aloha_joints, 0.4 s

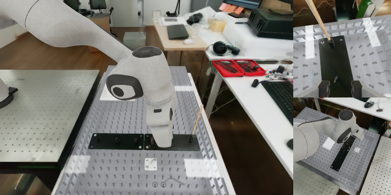R joints -2 66 1 -63 -2 146 41, 819 -13 73, 30 0 -95, 6 -100 2, 28. Camera 829 -373 504, -19 75 -63, 97 25 0
[-0.031, 1.149, 0.023, -1.102, -0.026, 2.554, 0.718, 0.36]

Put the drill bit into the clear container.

[-0.033, 1.242, 0.042, -0.982, -0.015, 2.512, 0.702, 0.36]
